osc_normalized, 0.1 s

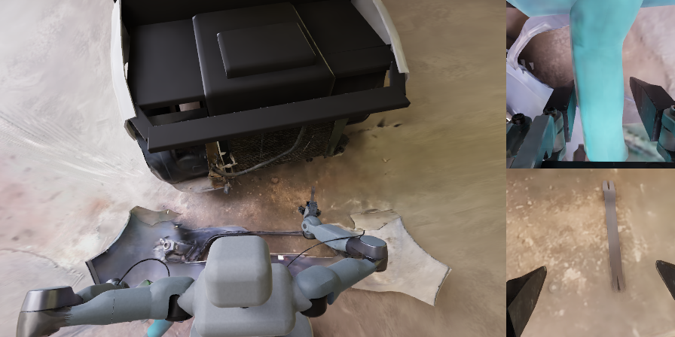R 539 -379 156, 65 -17 -74, -25 -97 0, 89. L 5 448 270, -12 -23 -97, -58 81 -12, 43. Camera -91 -42 1652, 53 0 -85, -4 -100 -2

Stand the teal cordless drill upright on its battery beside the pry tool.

[-0.005, 0.005, 0.013, 0.000, 0.000, 0.000, -0.77, 0.036, -0.031, 0.045, -0.041, 0.018, 0.037, 1.00]
